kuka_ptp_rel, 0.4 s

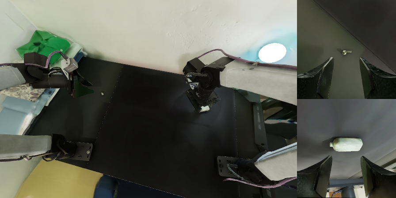R joints 36 108 70 -56 12 8, 242 -227 46, 6 -21 -98, 47 -86 21, 53. L joints 18 88 46 -36 57 61, 286 323 85, 37 -77 -53, -82 -53 20, 49. Camera 48 1 571, 38 6 -92, 9 -100 -3

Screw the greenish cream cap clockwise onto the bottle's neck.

R: PTP_REL {A1 2.86, A2 -0.71, A3 -1.76, A4 0.53, A5 -0.36, A6 -25.34}
R: GRIP(53.5)
L: PTP_REL {A1 1.21, A2 5.56, A3 -4.51, A4 8.33, A5 8.05, A6 7.19}
L: GRIP(47.9)
